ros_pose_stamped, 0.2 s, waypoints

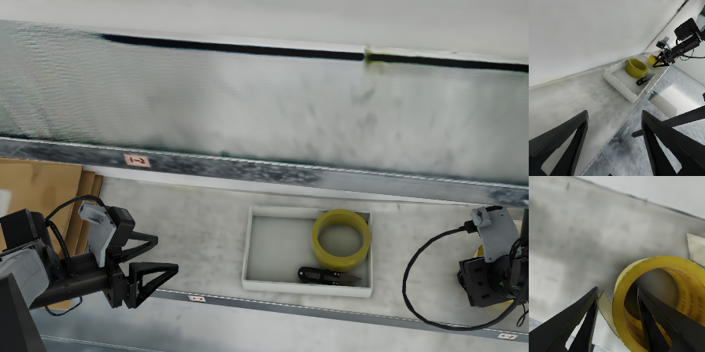R 377 -243 18, 40 18 -90, 35 -94 -3, 52. L 336 241 90, 50 -78 -39, -72 -62 33, 72. Camera -5 10 899, 52 9 -85, 10 -99 -5
right_pose: {position: {x: 0.3765, y: -0.2429, z: 0.0181}, orientation: {x: -0.959, y: -0.171, z: -0.220, w: 0.053}}
right_gripper: {position: 0.0521}
left_pose: {position: {x: 0.3364, y: 0.2409, z: 0.0899}, orientation: {x: 0.790, y: -0.263, z: 0.430, w: 0.349}}
left_gripper: {position: 0.0716}

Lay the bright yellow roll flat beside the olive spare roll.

right_pose: {position: {x: 0.3734, y: -0.2431, z: 0.0269}, orientation: {x: -0.957, y: -0.164, z: -0.234, w: 0.049}}
right_gripper: {position: 0.0120}
left_pose: {position: {x: 0.3364, y: 0.2408, z: 0.0900}, orientation: {x: 0.790, y: -0.264, z: 0.430, w: 0.349}}
left_gripper: {position: 0.0723}
